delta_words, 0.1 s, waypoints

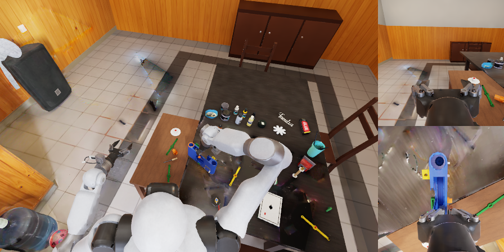R 81 1049 620, -19 97 17, -69 -1 -73, 7. L -378 977 661, 29 25 92, 96 -5 -29, 90. Camera 1162, 2 77 63, 100 -2 0

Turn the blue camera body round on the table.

R left 2 up 5 away 9 cw 13 close 7
